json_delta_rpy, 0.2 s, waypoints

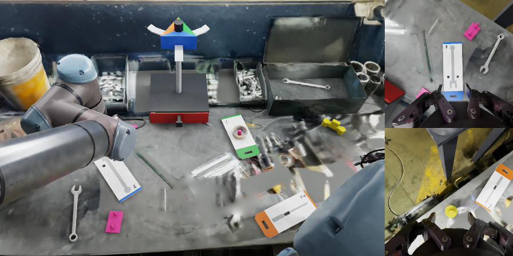R 311 -478 61, 0 1 -100, 54 84 0, 87. L 513 220 57, 0 0 -100, -58 82 1, 63. Camera 5 3 847, 59 -4 -81, -3 -100 3

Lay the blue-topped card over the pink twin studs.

{"right": {"position": {"x": -0.2, "y": -0.7, "z": 0.1}, "rotation": {"roll": 0.3, "pitch": -0.3, "yaw": 0.2}}, "left": {"position": {"x": -1.9, "y": 2.1, "z": 0.0}, "rotation": {"roll": -0.2, "pitch": -0.2, "yaw": -0.2}, "grip": 0.73}}
